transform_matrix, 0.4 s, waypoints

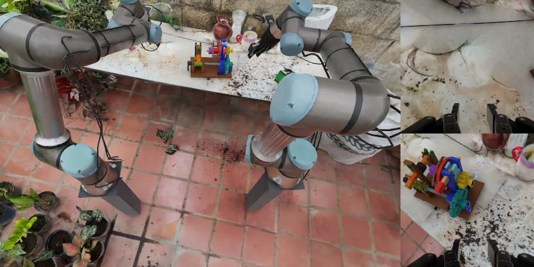R 491 -298 217, 28 28 -92, 40 -90 -15, 41. L 690 191 129, 25 -19 -95, -45 -89 6, 41. Camera -341 3 944, 49 -4 -87, -4 -100 2
right matrix: 0.871 0.404 0.282 0.491 0.327 -0.902 0.282 -0.298 0.368 -0.153 -0.917 0.217; gripper: 0.041
left matrix: 0.857 -0.449 0.252 0.690 -0.410 -0.891 -0.195 0.191 0.312 0.064 -0.948 0.129; gripper: 0.041

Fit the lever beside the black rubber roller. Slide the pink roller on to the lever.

right matrix: 0.734 0.654 0.184 0.454 0.633 -0.756 0.166 -0.427 0.248 -0.005 -0.969 0.190; gripper: 0.042
left matrix: 0.669 -0.563 0.485 0.717 -0.585 -0.801 -0.124 0.322 0.458 -0.201 -0.866 0.110
